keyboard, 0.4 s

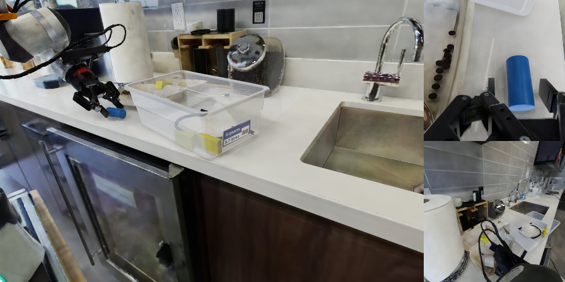R -319 252 736, 66 67 -33, -45 0 -89, 55. Camera 273, -3 46 89, 100 6 0

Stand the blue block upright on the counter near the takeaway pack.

> x40
